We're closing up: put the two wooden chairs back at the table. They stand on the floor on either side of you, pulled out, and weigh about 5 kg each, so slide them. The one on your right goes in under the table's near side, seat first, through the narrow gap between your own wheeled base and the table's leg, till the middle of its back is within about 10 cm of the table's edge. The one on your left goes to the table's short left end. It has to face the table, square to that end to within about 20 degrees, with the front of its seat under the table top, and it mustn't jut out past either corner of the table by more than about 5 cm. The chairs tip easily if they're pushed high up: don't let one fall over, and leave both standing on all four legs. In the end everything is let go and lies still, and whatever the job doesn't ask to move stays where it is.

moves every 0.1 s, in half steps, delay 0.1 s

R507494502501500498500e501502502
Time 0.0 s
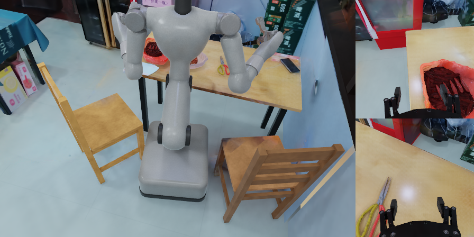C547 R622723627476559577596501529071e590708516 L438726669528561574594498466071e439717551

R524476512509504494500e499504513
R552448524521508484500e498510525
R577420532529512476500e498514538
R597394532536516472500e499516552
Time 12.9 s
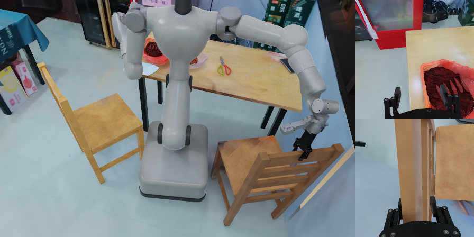C547 R642739418484596476485522596047e626648504 L438726669528561574594498466071e439717551

R482504536506504500500
R482508540506506500500
R483510546507506502500
R484510550508504500500
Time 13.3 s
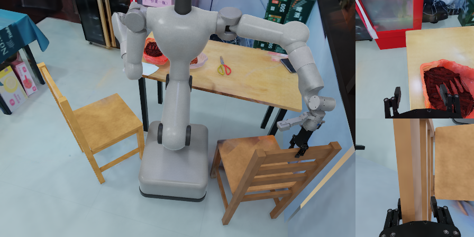C547 R638738421483596476487522597048e629646509 L438726669528561574594498466071e439717551

R485514554510504499500
R486516555510506499507
R484518558510506499500
R485518560513504501500
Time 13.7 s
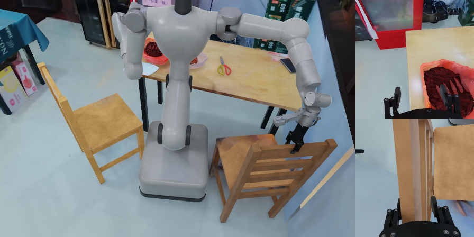C547 R634737426482596477490522597050e631645515 L438726669528561574594498466071e439717551

R488520563513504501500
R488520563512506499500
R488520565514506498500
R488522565514504498500
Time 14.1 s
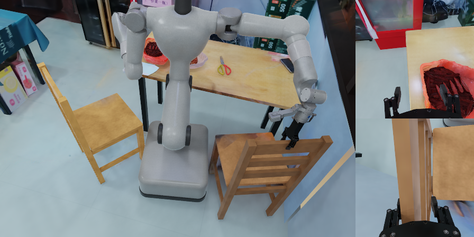C547 R630737432481596478493521598050e633645520 L438726669528561574594498466071e439717551

R489522567514504498500
R491522569515504500500
R500500500500500500500
R500500500500500500500
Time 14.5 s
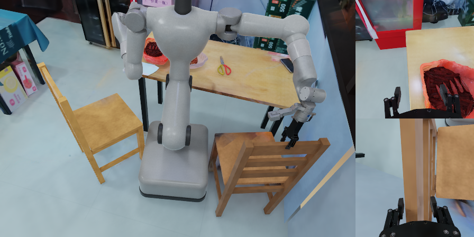C547 R630735430482595476493523597047e633645521 L438726669528561574594498466071e439717551

R504498493
R501500496
R498500499
hold
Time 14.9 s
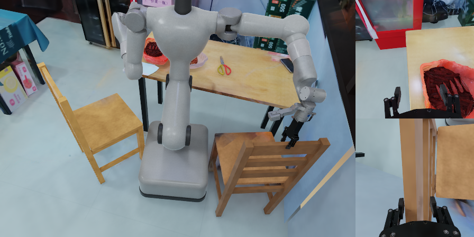C547 R630735430482595476493523597046e633645521 L438726669528561574594498466071e439717551

hold
R497516490
R497530482502504499500
R495528489506504498500
R492518494508502500500
R491510504508502500500
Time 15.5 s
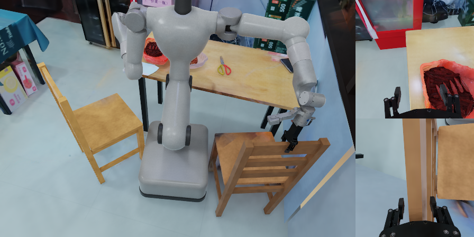C547 R630739428482596478494521597046e632645516 L438726669528561574594498466071e439717551

R493504512506502500500
R494502516
R494500518504500499500
R493500522
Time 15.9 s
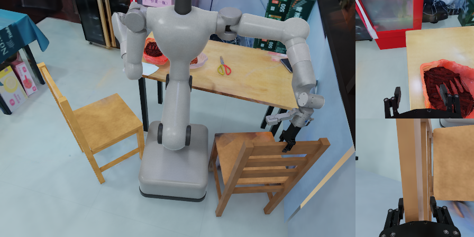C547 R628740430481597482495518598046e631645515 L438726669528561574594498466071e439717551

R491500521502502499500
R487502530504504501500
R484504535507504502500
R485506539506504500500
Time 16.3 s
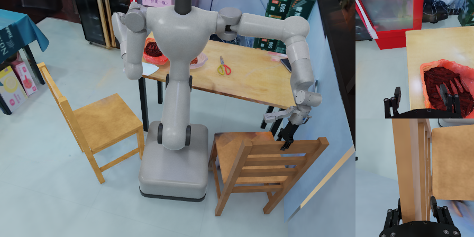C547 R626739432481597482496518598048e632645519 L438726669528561574594498466071e439717551

R488508542506504500500
R491508546508504500500
R492510548508504500500
R492512550510504499500
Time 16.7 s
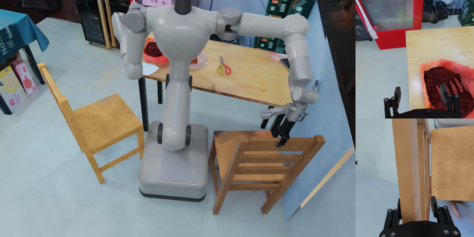C547 R622738436480596482499518598049e633645522 L438726669528561574594498466071e439717551

R493514552510504499500
R493516553510504499500
R496516555510502499500
R496518557512502499500
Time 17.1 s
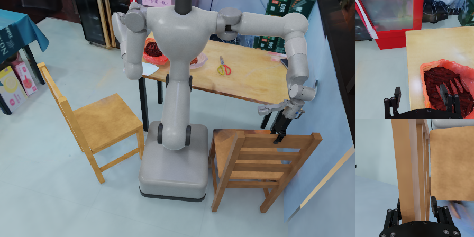C547 R619737440479596483502517598049e634645527 L438726669528561574594498466071e439717551

R497518561512502497500
R497518561514502496500
R498520563514504498500
R498522565514504498500
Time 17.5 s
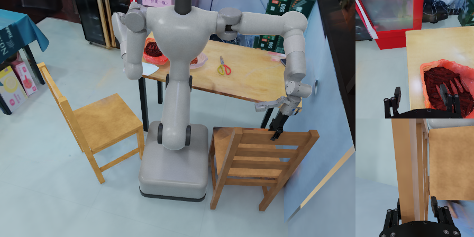C547 R617737445480597484503517599050e635645531 L438726669528561574594498466071e439717551

R498522565514502498500
R499522566514502498500
R501522568514502498500
R501522568515502500500
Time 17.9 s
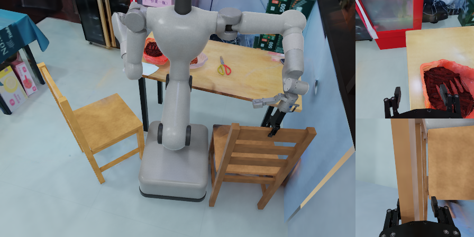C547 R616737450480597486506516599050e635645535 L438726669528561574594498466071e439717551

R500500500500500500500
R500500500
R505504495
R505506503
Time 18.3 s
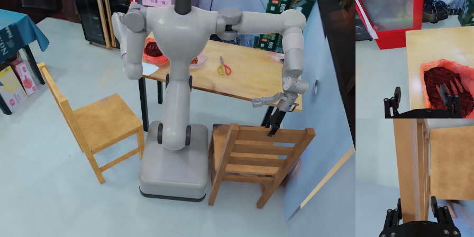C547 R615736450479597484506517598049e635645536 L438726669528561574594498466071e439717551

R503506503
R502506506
R502506506
R502506506
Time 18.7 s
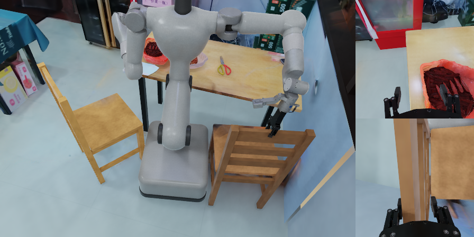C547 R615736448479597484506517598049e635645534 L438726669528561574594498466071e439717551

R502506506
R500506508
R501506510
R501506512
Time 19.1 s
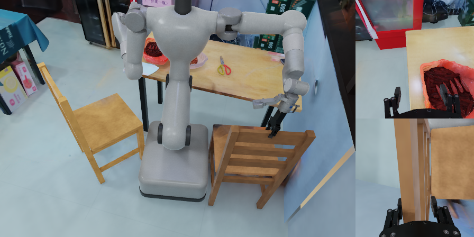C547 R615736447480597484506518598049e635645534 L438726669528561574594498466071e439717551

R501506512
R503508518
R503510526
R502512532
R503514536506500500500
R502516541508500500500
R503520545508502500500
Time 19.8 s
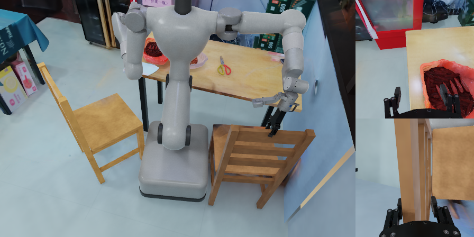C547 R615735449479596482506520598049e635645536 L438726669528561574594498466071e439717551

R502522547510502499500
R501524551510502497500
R502524555512500497500
R505526557512500499500
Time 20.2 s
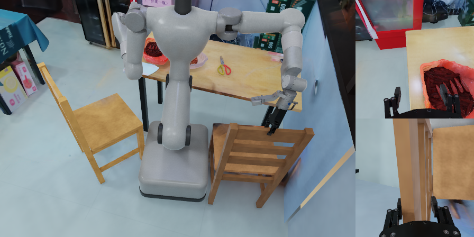C547 R614735451479596481507521598050e636645539 L438726669528561574594498466071e439717551

R507526556512500499500
R507526556512500499500
R505524559512502499500
R503524559512502499500
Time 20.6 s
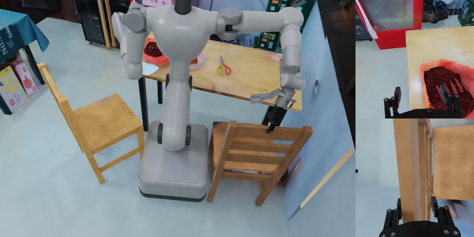C547 R614736455479596481507521598050e635646543 L438726669528561574594498466071e439717551

R503524557512500499500
R505522557512500499500
R507522556512500499500
R507520556512500499500
